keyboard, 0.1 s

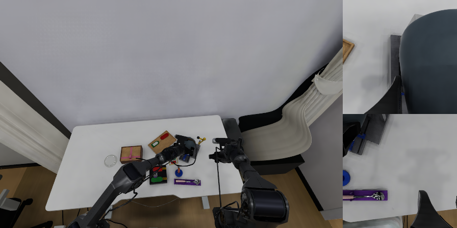R 245 826 334, 0 97 25, 100 0 -3, 34. L 79 955 463, 45 74 50, 88 -27 -39, 88. Camera 1058, -2 79 62, 100 2 0

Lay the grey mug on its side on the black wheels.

L> x35
